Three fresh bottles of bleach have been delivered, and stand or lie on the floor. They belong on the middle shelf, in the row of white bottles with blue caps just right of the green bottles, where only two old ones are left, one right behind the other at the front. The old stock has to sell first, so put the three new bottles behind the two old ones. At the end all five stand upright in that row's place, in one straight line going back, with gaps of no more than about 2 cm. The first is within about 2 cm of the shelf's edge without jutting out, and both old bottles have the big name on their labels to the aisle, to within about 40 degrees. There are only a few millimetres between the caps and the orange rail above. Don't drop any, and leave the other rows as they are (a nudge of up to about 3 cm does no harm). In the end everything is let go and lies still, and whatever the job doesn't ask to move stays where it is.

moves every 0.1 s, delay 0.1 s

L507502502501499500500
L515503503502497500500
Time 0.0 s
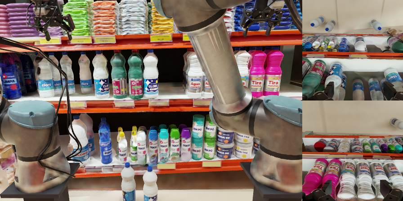C515 R609498480502588548400501502087 L403497487500587548400500501088

L536508508504493500500
L555511511507490500500
L575516516509486501500
L591520519511483501500
L601521521513481502500
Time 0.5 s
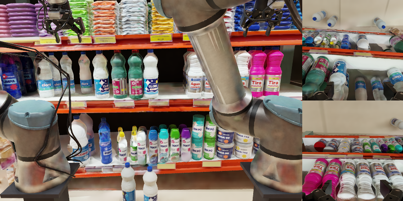C515 R609498480502588548400501502087 L415500490496585552400499493088

L607522522514480502500
L611523522515480503500
L613523521515480503500
L613523521515480504500
L614522521514480504500
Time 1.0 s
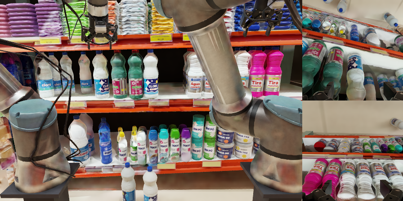C515 R609498480502588548400501502087 L446507497481578560404499472088

L614523521514479505500
L613524521514479505500
L613524522513479506500
L613525522513479506500
L612526523513480508500
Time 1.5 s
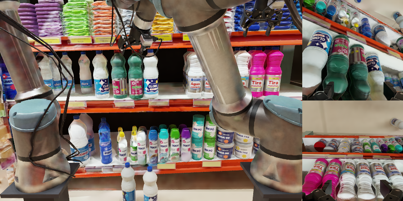C515 R609498480502588548400501502087 L483514504462566564414499449088

L611528523513480508500
L588540529517482512500
L566551535520485515500
L538550532518490515500
L517545528516494513500
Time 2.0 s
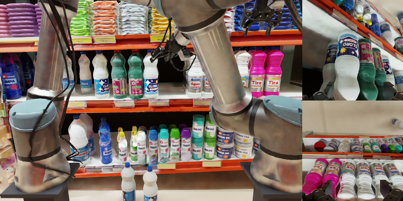C515 R609498480502588548400501502087 L508524512444553564424500435088

L506531519511497509500
L501519512507499506500
L500510507504499503500
L500505504
L500502502
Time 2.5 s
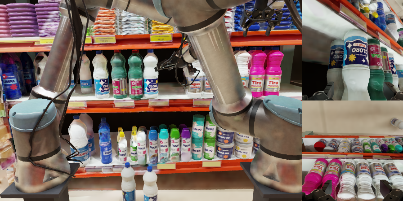C515 R609498480502588548400501502087 L511533517437540567427500432088

hold
hold
hold
hold
hold
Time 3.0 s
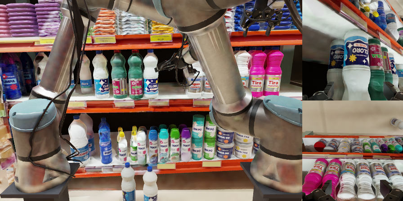C515 R609498480502588548400501502087 L511533518437539567427500432088

L494505506501500502500
L489509511503500504500
L478518523507500507500
L467526533511500510500
L462527539511500511500
L459525542511500510500
L463521539509501509500
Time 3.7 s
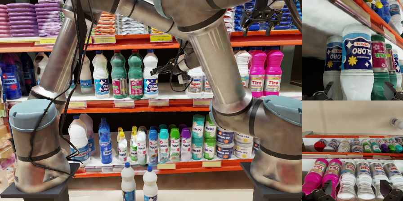C515 R609498480502588548400501502087 L503539526434527570427500431088

L467516534507501507500
L476511524504501505460
L485507515503500503460
L491504508501500502460
L496502504
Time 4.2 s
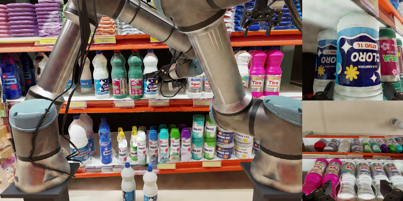C515 R609498480502588548400501502087 L496542534433520572427500432081

L497500501500500500460
L498498501500500500460
L499498492500500500460
L500498484500500500460
R495504505499499500500 L502499469
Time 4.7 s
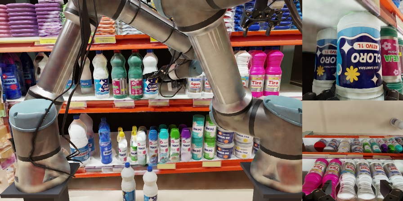C515 R609498480502588548400501502087 L495542534433519572427500432072

R489509509497499500500 L505499455
R474522522493496500500 L506499445
R461534533490494500500 L507499439
R446549543488490500500 L506498441
R436561549486488500500 L506498445
